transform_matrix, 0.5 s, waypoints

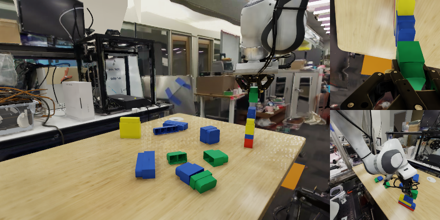R 504 -243 210, 17 -44 -88, 91 41 -3, 32. Camera 106 499 316, 79 -58 -21, -59 -81 -1
matrix: -0.378 0.910 0.172 0.504 0.799 0.414 -0.437 -0.243 -0.469 -0.027 -0.883 0.210; gripper: 0.032

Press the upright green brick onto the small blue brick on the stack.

matrix: -0.380 0.904 0.194 0.507 0.797 0.427 -0.427 -0.240 -0.469 -0.008 -0.883 0.192; gripper: 0.000
